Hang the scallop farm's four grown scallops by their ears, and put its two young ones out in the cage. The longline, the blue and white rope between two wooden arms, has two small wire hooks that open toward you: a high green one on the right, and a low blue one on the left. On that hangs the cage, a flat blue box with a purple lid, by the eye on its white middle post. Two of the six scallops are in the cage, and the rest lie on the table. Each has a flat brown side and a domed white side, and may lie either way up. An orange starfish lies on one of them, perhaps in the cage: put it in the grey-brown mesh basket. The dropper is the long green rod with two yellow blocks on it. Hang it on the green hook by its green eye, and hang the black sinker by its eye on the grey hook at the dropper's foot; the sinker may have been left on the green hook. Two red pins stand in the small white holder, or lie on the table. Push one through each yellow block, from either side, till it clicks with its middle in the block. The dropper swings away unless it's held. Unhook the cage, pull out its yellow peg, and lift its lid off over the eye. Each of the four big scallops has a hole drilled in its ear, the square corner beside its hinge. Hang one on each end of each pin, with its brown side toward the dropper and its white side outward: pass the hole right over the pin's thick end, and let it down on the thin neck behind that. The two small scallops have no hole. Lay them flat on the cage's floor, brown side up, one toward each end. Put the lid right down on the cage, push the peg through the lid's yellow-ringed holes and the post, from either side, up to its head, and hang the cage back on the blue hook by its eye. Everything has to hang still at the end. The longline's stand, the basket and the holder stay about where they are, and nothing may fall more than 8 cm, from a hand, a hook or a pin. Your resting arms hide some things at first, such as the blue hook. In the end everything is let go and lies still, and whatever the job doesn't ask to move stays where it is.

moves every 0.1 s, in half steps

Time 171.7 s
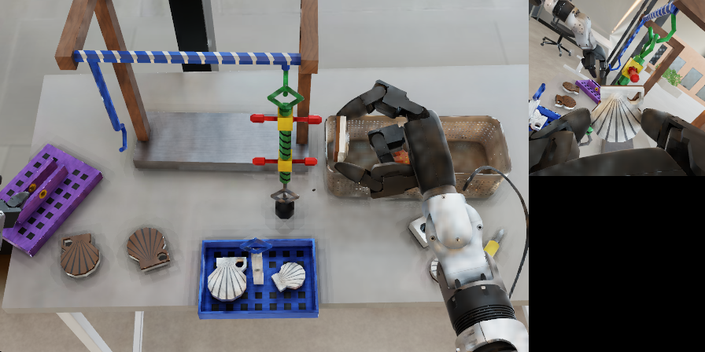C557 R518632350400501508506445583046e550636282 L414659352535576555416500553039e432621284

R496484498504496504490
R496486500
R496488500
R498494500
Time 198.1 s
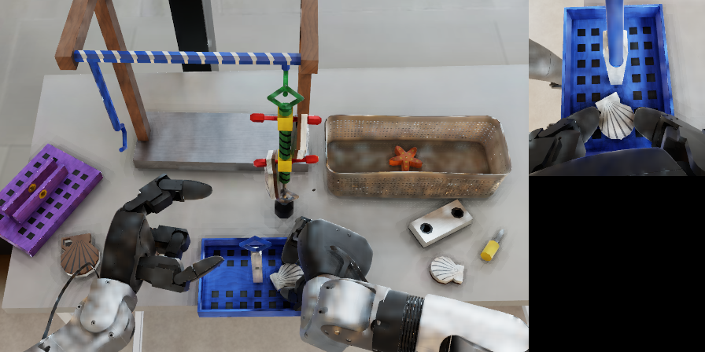C557 R504674328449586502505500600031e546629290 L482643330598494519480478595069e430631271

R502500502500500500473 L500500500500500500505
L500500500500500500505
L500500500500500500505
L500500500500500500505
L500500500500500500505
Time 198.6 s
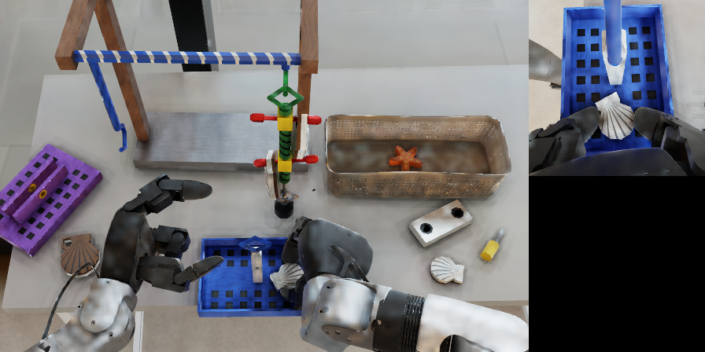C557 R504674328449586502505500600031e546629290 L482643330598494519480478595069e430631271

R502478500 L508494496512504507485
R502458500 L518486491527510513485
R502430496498500510490 L523482487535512516489
R498414494499498520490 L523482487537512518494
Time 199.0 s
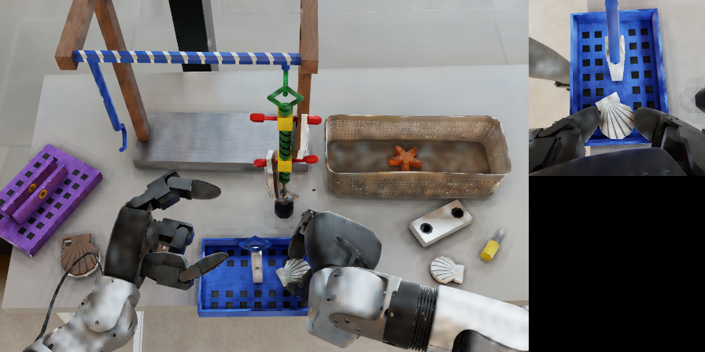C557 R506668327449586501506503600031e549626290 L484641329599499513487463592059e430632272

R496428494499498518490 L517488489527508513500
R498426492499496524490 L518488491525508513500
R501420488495498530490 L518486491525510513500
R503420488496498532490 L518486491525510513500
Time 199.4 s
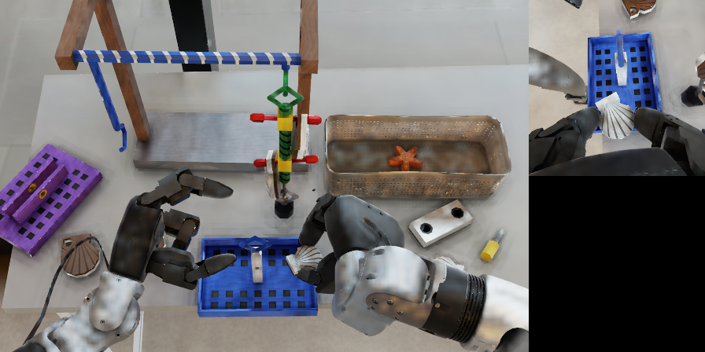C557 R509658326440580499506506600031e555623290 L487639327599505509494451587059e431632273

R499416484496496534490 L518488491527510513500
R505412484496496534490 L518486491527510513500
R505416486496496534490 L518486491527508513500
R505414486494496538490 L518484491529508513500
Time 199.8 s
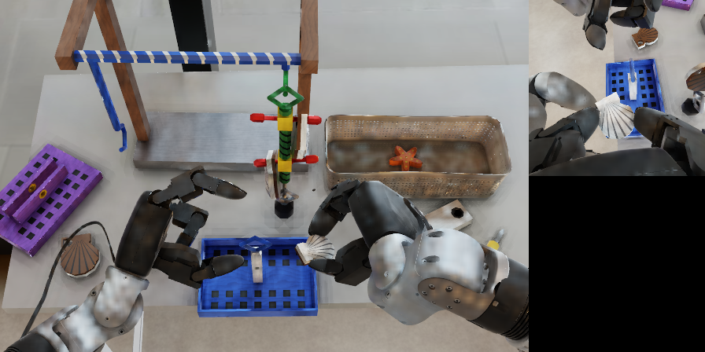C557 R511645323426566494504514599031e563617286 L490637325599512504505437577059e432631275

R505412486494498542490 L519482489533510514500
R501428488496498534490 L516484493527508511500
R498444490496498536490 L518484491529510513500
R498458492492498540490 L520482491531510514500
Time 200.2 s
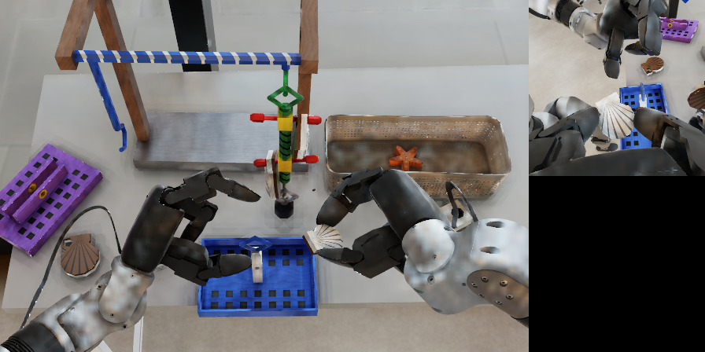C557 R513635320414550490500520598031e568614282 L493635323598520501515426565059e432630277

R500466498492500546490 L523478489537512516500
R498474504494500548490 L523476489539512516500
R498478508494500548490 L525474487541514516500
R498480510494502548490 L525474487541514518500
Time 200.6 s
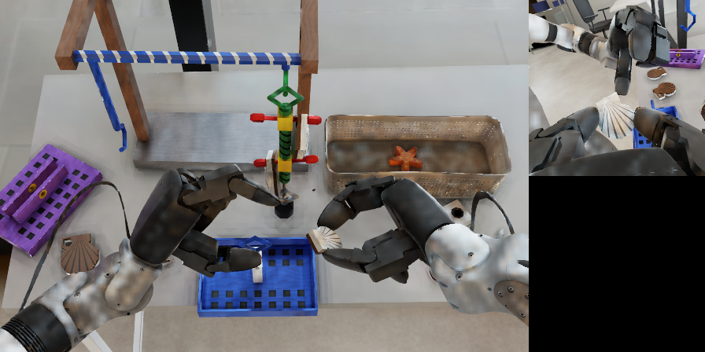C557 R512634319404524487494529596031e572618276 L497632322595531499528415545059e433629280

R500480510496502548490 L525476487539514518500
R500482510496502546490 L525476487539514516500
R500482510496502544490 L523476489537512516500
R500482508496502540490 L519478489535510514500
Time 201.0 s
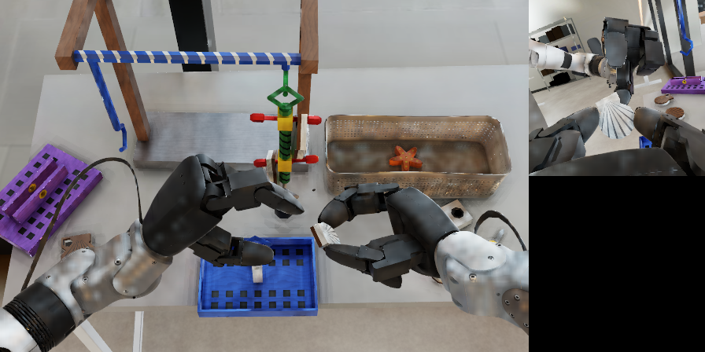C557 R512633320401500487488532594031e572622273 L501629319591540499539412525059e434626282

R500484508498502532490 L518482491527508511500
R500484506499502528490 L512484495522506509500
R500486506499502526490 L512482497520506507500
R502488504499502526490 L512482497520506507500
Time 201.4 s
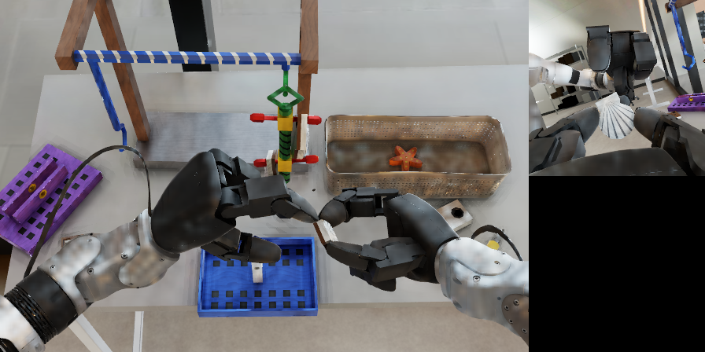C557 R512633320403481488482534592031e572626270 L504627318588548501547412509059e434625285

R502488504499502524490 L512484497520506507500
R502486504496502532490 L510488498514504505500
R502486504494502540490 L506490500508502502500
R502488504490502547490 L502492502
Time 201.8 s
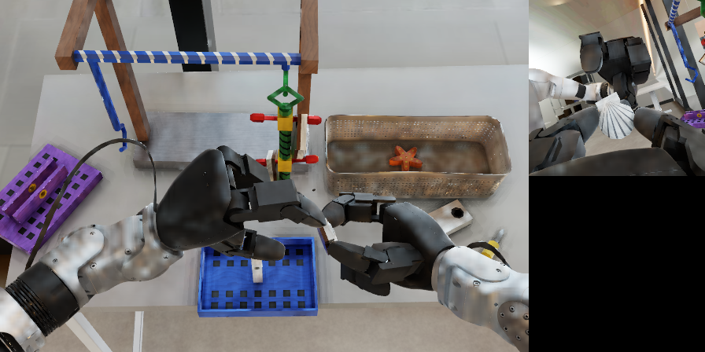C557 R512633320408463490476535590031e570630268 L505626317586551502551414501059e434624286

R502486504490502549490 L502492502
R504486504490502549490 L502490502
R506486504490502549490 L502490502
R506486504490502549490 L502492502
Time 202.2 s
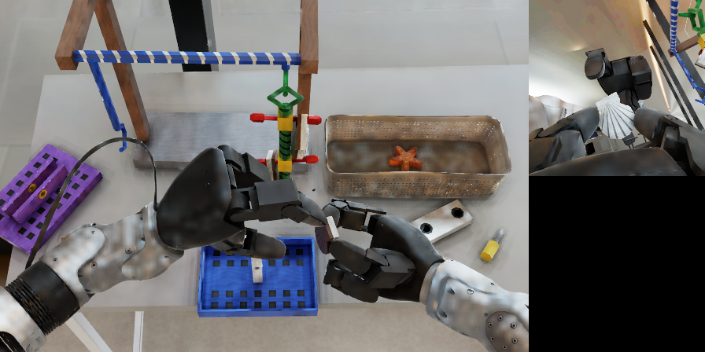C557 R512633320421439494467535588031e567635266 L505626317586551502551414500059e434623286

R504486504490502549490 L500494502
R504486502490502549490 L500496502
R504488502488502549490
R506488502494502532490
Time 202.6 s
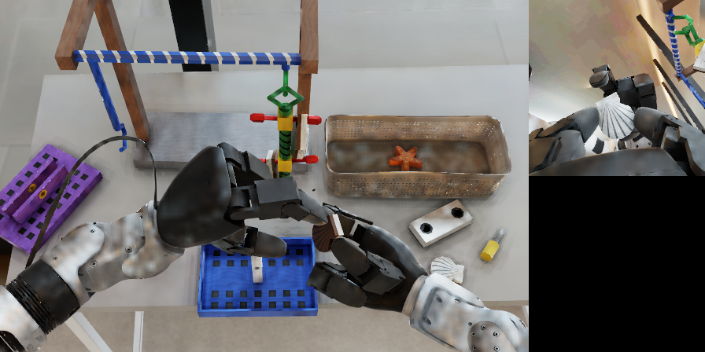C557 R512632321439421500459532585031e563639265 L505625317586550502550413500059e435623286

R506488502499502518490
R504490500502502508490
R504490500500502506490
R502490500
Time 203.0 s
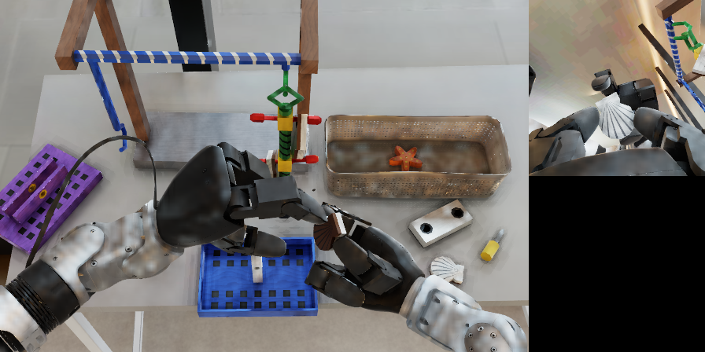C557 R513632321442418501458531585031e562640265 L505625317587550502550413501059e435623286

R502490500
R500492498
R500494498
hold
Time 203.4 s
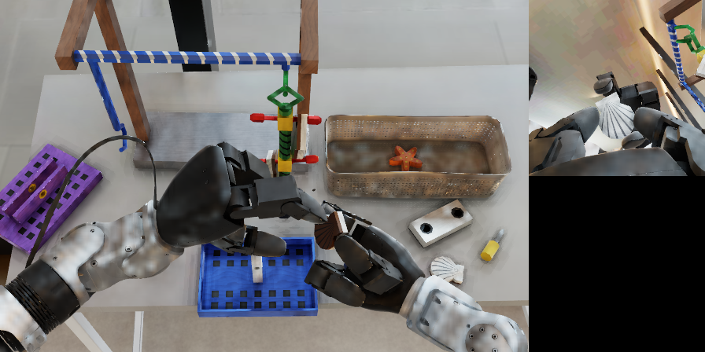C557 R513631321444417501458530585031e562640265 L505625317587550503550413501059e435623286

hold
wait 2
L512508503500502498500
L524516507500504498500
L524522509502504500500
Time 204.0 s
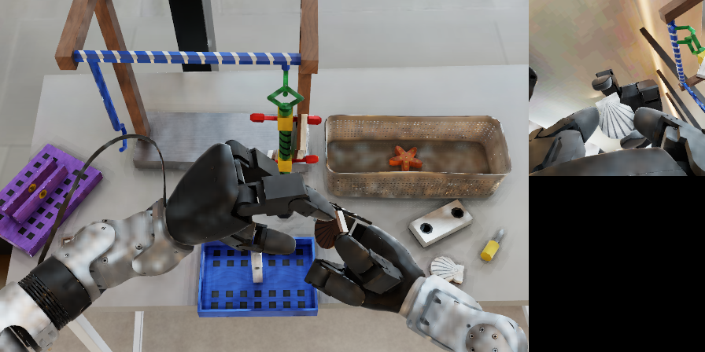C557 R513631321444417501458530586031e562640265 L508625318588547501547412500059e437625287

L518524507
L516522505502504502500
L516518505
L512516503
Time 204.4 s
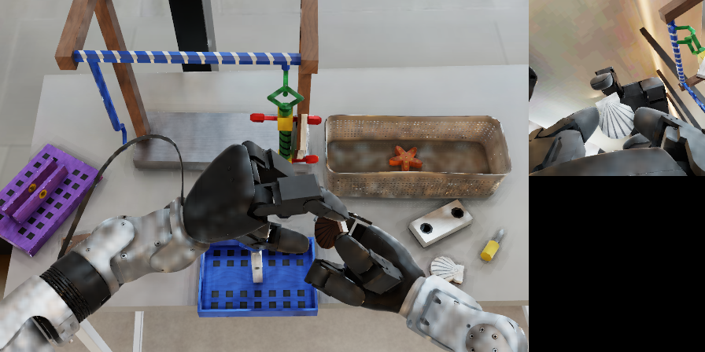C557 R513631321444417501458530586031e562640264 L511628319588547500547412499059e441626290

L512516501
L514516501
L516514503
L510512503
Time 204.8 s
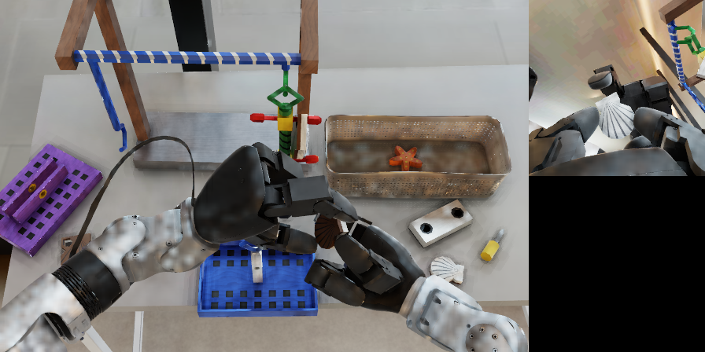C557 R513631321444417501458530586031e562640264 L513629320588547499547412499059e443627290

L504510502
L500508500
L502506498
L502506498
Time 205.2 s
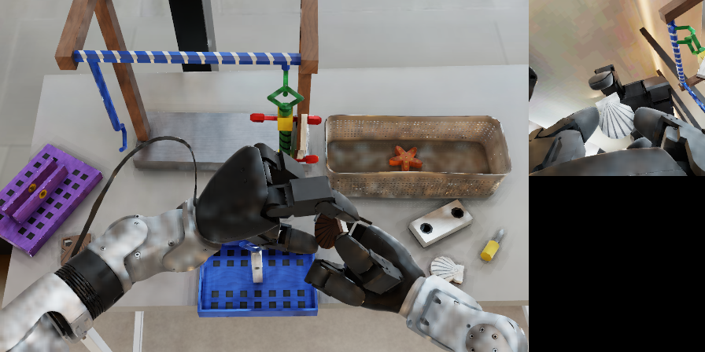C557 R513631321444417501458530586031e562640264 L513630320588547500547412499059e443627291

L502504498
hold
hold
L500500498500502500460
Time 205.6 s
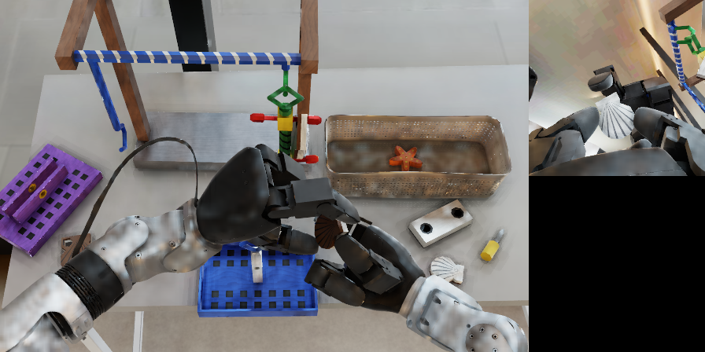C557 R513631321444417501458530586031e562640264 L513630320588548500548412498054e443627291

L500500500500500500460
L500500500500500500460
L498502500498500500464
L500502500500500500465
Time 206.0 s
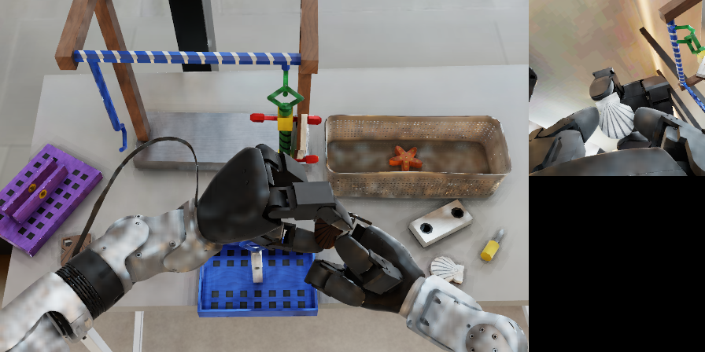C557 R513631321444417501458530585031e562640264 L514630320588548500548412498038e443627291

L498502500500500500465
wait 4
R500500502502500500525
R500500502502500500525
R500500500500500500521
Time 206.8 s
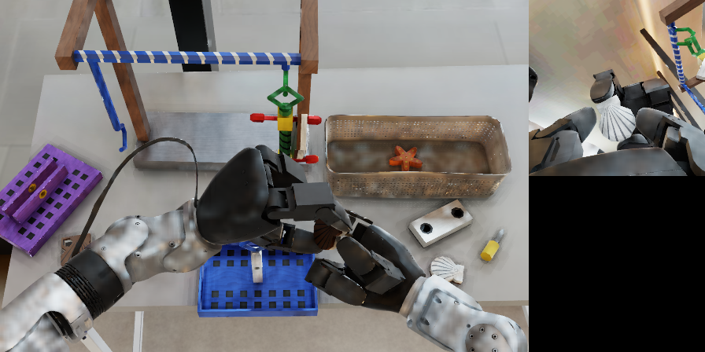C557 R513631321444417501458529586039e562640264 L513630320588548499548412498038e443627291

R498502498500500498513
R498502500500500498509
R498502500500500498507
R500502500500500500506
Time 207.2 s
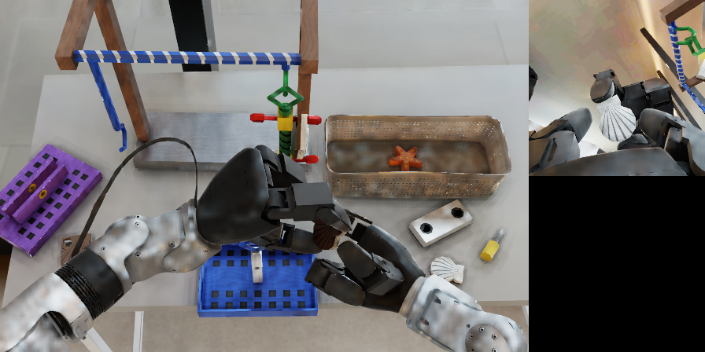C557 R513631321444417501458529586045e562640265 L513630320588548500548412498038e443627291

R500502500500500500505
R500500500500500500505
R514508503500500500505 L486498501496496504490
R530516509500498500505 L472496503492490506490
R545524512 L452490502484484509490
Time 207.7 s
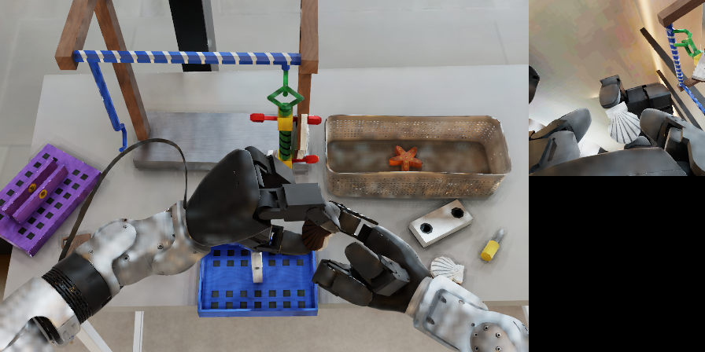C557 R516633321444417501457530586046e563639265 L509631320585552502552415503038e439625289

R553528515 L438486505483480511490
R535518510 L430490507479476515490
R518510505 L434492507477474515490
L446502507477472517490
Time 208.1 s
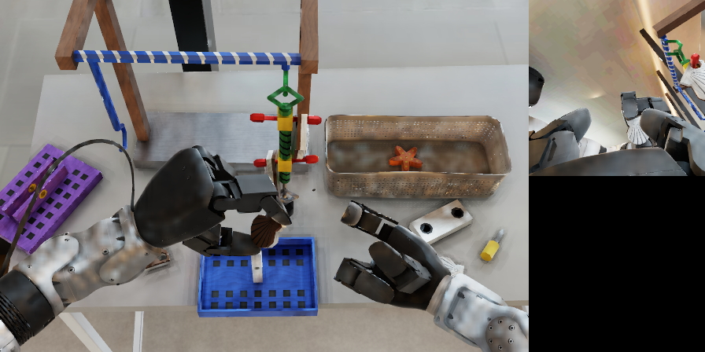C557 R521635323444417501458530586046e564638266 L498632321579561506559422519038e430621283

L458510506475474517490
L468518510477472517490
L472524509475472519490
L474528509475470519490
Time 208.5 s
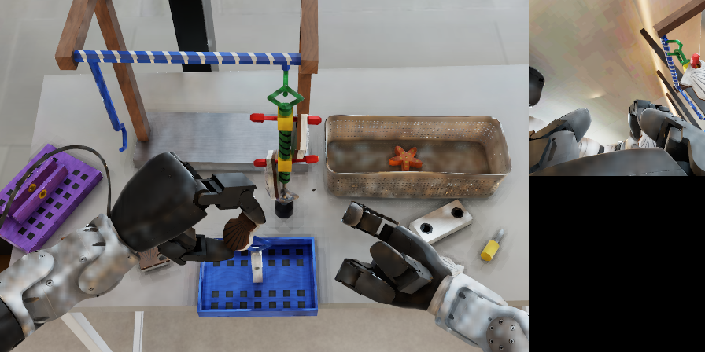C557 R521635323444417501457530585046e564638266 L490635323568573509563435542038e425616278

L472532509475470521490
L472534507475470521490
L470536509475470523490
L470536509475470523490
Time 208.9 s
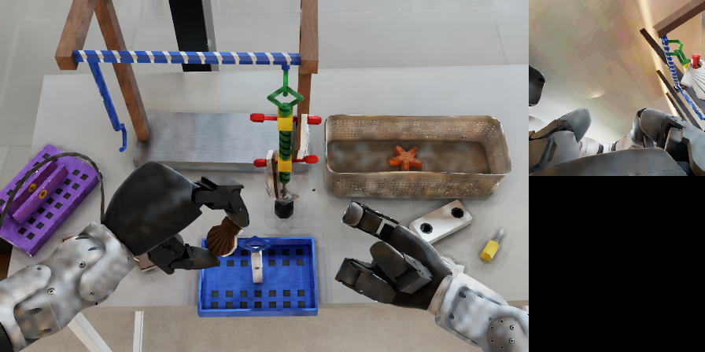C557 R521635323444417501457530585046e564638266 L486641324556582508562451562038e424614276

L470536509475470523490
L470534509477470523490
L470536509477470523490
L478542509475470523490
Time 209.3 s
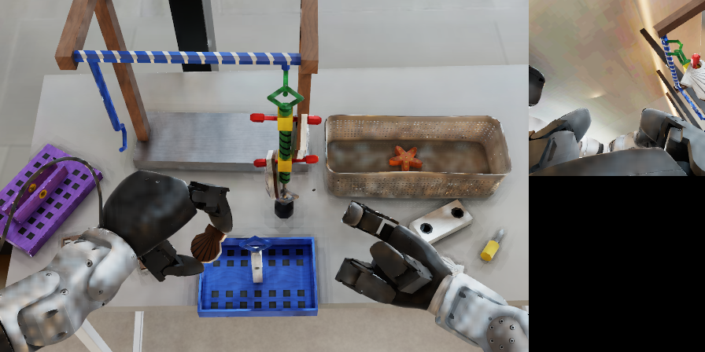C557 R521635323444417501457530585046e564638266 L481648325543590504555470578038e425614277

L486546509475470523490
L500552508477472523490
L506552508481476521490
L506546508485478519490
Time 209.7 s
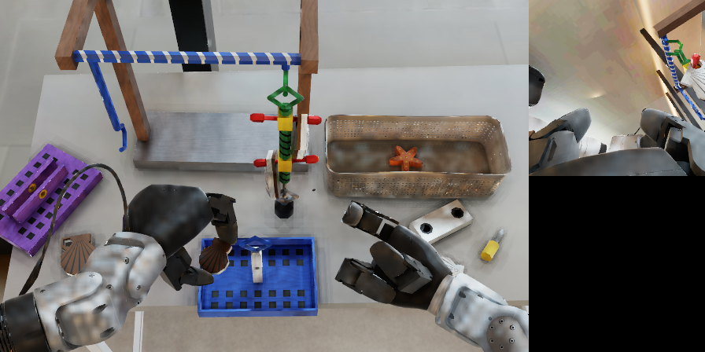C557 R521635323444417501457530585046e564638266 L482655325535594496547486587038e428618282

L501536512491482516490
L501528512495486514490
L502522510497490512490
L502518510498490510490
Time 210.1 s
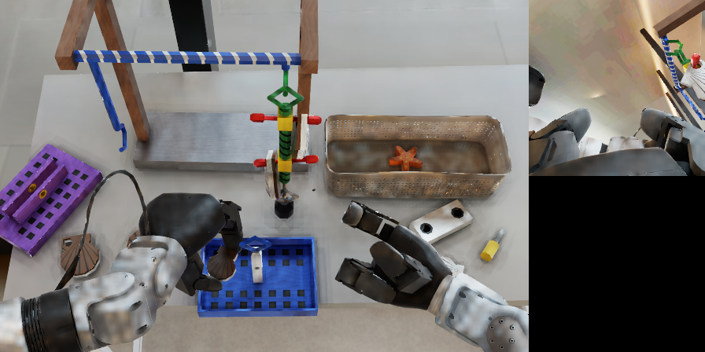C557 R521635323444417501457530585046e564638266 L484662326528596491539497592038e434621286

L502514510500492508490
L502512510500492506490
L503510512500492508490
L502510510500494506490
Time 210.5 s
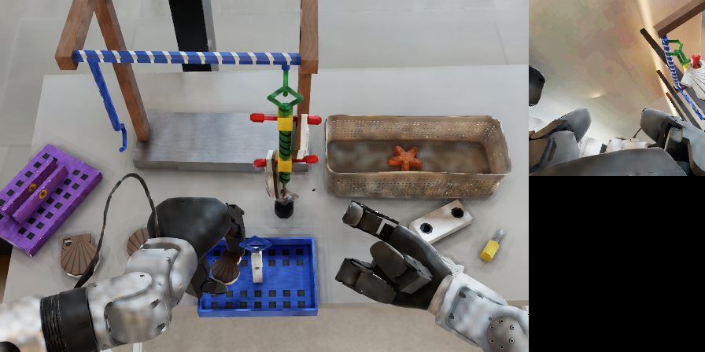C557 R521635323444417501457530585046e564638266 L485664326525596490535501593038e436623288

L502506508502496506490
L498500508
L500498508
L500496508
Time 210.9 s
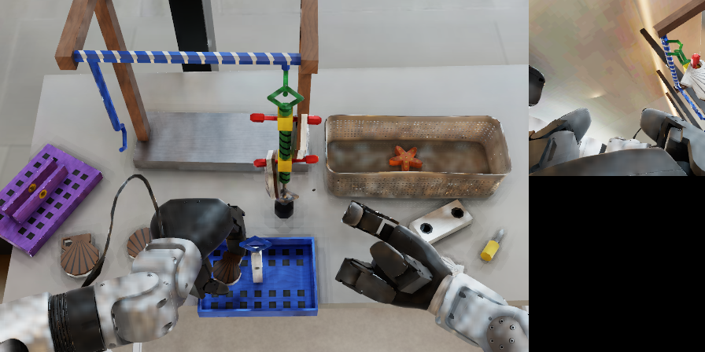C557 R521635323444417501457530585046e564638266 L485665326524597489534502594038e437623289

L498496508
L500496508
L500496506
L500496504
hold
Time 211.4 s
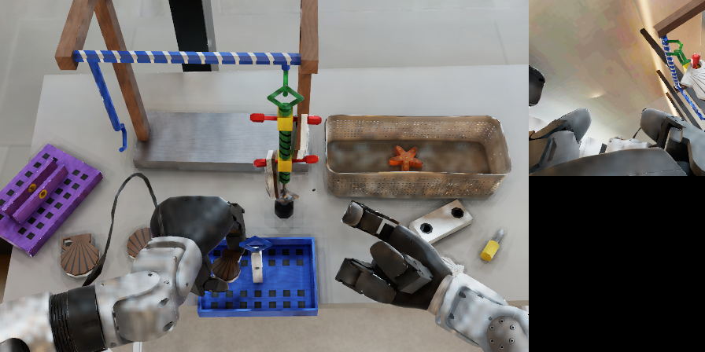C557 R521635323444417501457530585046e564638266 L485665327523597491534501594038e437623289

hold
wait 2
L500514500
L498524502
L498528502500502502490
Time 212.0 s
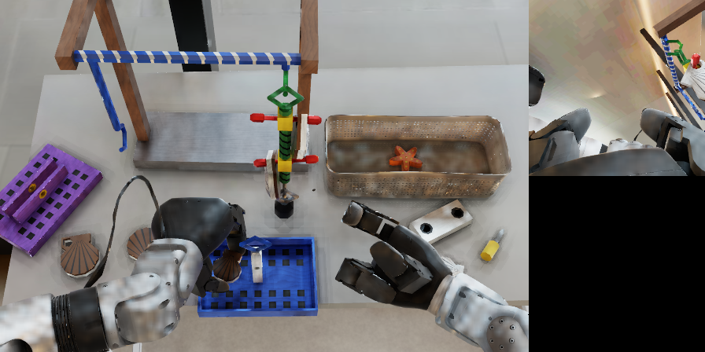C557 R521635323444417501457530585046e564638266 L485667327523597492534500594038e438624288

L498526500
L498524500
L498524500
L498520500500500502490
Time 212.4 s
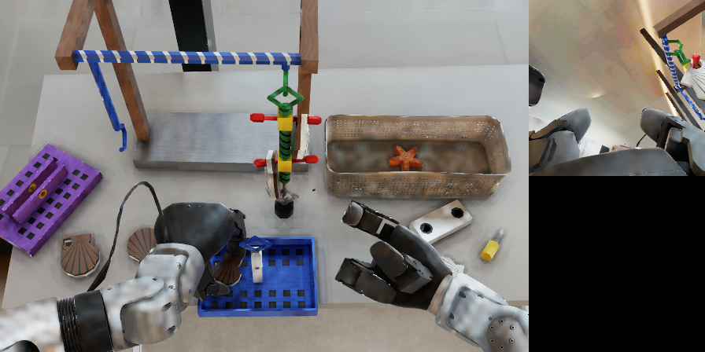C557 R521635323444417501457530585046e564638266 L485670328522597492535500594038e438625288

L498520498
L498520498
L498520498
L500514498
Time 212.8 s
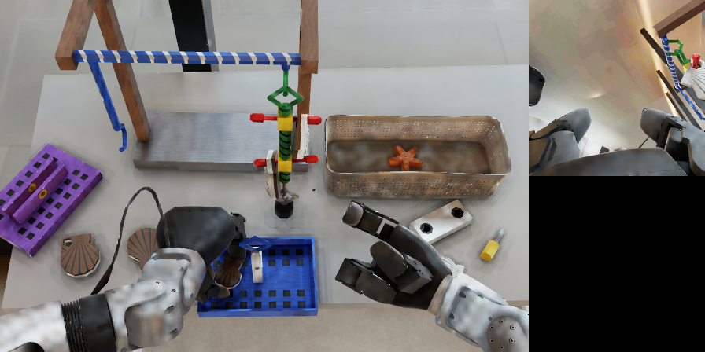C557 R521635323444417501457530585046e564638266 L485673328521597493535500594038e439626288

L498508496
L498506496
L498504496
L498504496
L498504496
L500504496
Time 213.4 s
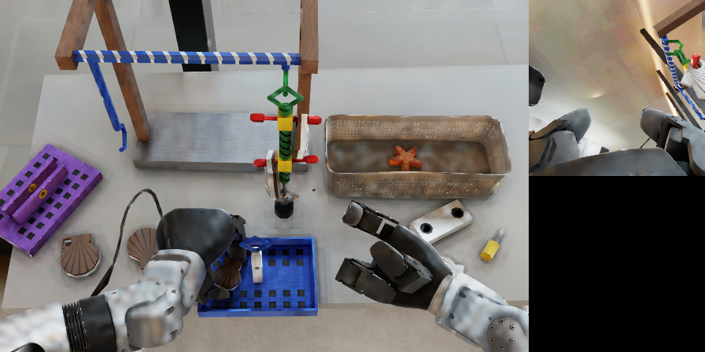C557 R521635323444417501457530585046e564638266 L485673328521597492535500594038e439627288

hold
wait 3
L500500500500500500523
L500500500500500500523
L500500500500500500520
